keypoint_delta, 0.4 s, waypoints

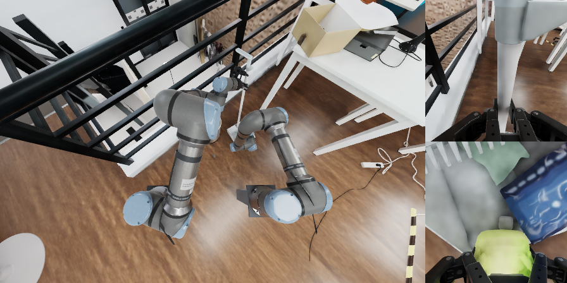R 315 1299 432, 0 100 -1, 98 0 18, 71. L 230 708 676, 64 56 53, 70 -14 -70, 21. Camera 1322, 0 94 33, 100 0 0

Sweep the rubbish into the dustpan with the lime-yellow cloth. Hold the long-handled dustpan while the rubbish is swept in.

R505413473510500503490500499 L500500500486502514514497486
